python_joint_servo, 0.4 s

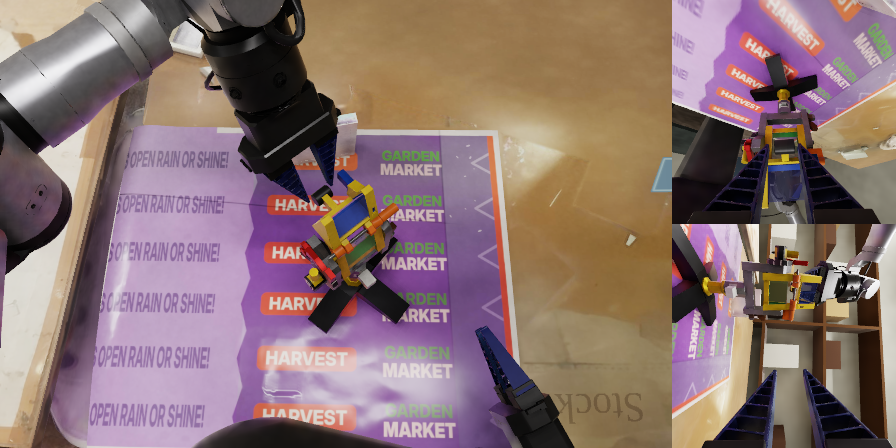R joints -27 -71 98 -110 110 71 -38, 289 -156 193, 75 66 6, -12 5 99, 32. L joints -89 43 -67 -55 114 91 6, 423 81 228, -24 -32 -92, 78 -63 1, 35. Camera 153 -4 862, 34 7 -94, 21 -98 0
right.servo_j([-0.477, -1.243, 1.705, -1.928, 1.927, 1.241, -0.662])
right.gripper.move(0.032)
left.servo_j([-1.554, 0.757, -1.173, -0.957, 1.987, 1.595, 0.108])
left.gripper.move(0.035)

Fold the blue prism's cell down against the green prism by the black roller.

right.gripper.move(0.033)
left.servo_j([-1.544, 0.754, -1.179, -0.975, 1.978, 1.579, 0.095])
left.gripper.move(0.000)
